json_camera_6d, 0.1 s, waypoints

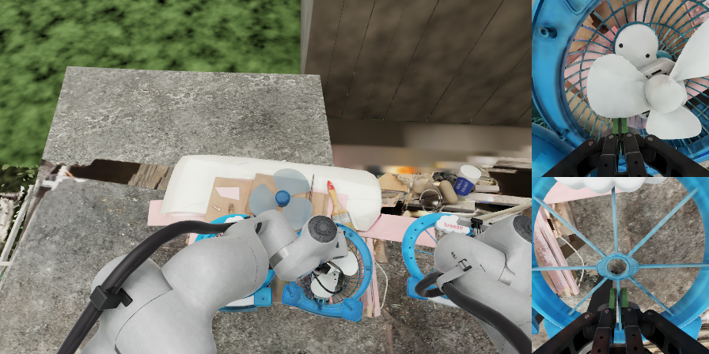R 534 275 974, 1 50 87, 97 20 -12, 5. L 134 277 1078, 1 46 89, 79 54 -29, 0. Camera 1209, 0 -49 -87
{"right": {"position": [0.534, 0.275, 0.974], "rotation": [0.232, -0.844, 0.483, 0.973, 0.198, -0.122], "gripper": 0.005}, "left": {"position": [0.134, 0.277, 1.078], "rotation": [0.613, -0.703, 0.360, 0.790, 0.540, -0.292], "gripper": 0.000}}

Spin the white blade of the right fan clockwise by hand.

{"right": {"position": [0.533, 0.275, 0.974], "rotation": [0.223, -0.848, 0.481, 0.975, 0.194, -0.111], "gripper": 0.000}, "left": {"position": [0.150, 0.251, 1.096], "rotation": [0.616, -0.688, 0.383, 0.788, 0.534, -0.308], "gripper": 0.000}}
